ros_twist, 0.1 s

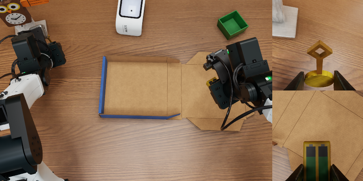R 293 -157 149, 31 16 -94, 49 -87 1, 30. L 471 326 70, 75 -3 -67, 19 -95 26, 32. Camera 35 39 905, 32 3 -95, -1 -100 -4

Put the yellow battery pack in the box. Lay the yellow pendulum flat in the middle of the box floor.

right_twist: {linear: {x: 0.149, y: -0.088, z: 0.064}, angular: {x: -0.07, y: 0.03, z: -0.46}}
right_gripper: {position: 0.023}
left_twist: {linear: {x: -0.125, y: -0.190, z: 0.062}, angular: {x: -0.49, y: 0.76, z: 0.05}}
left_gripper: {position: 0.026}
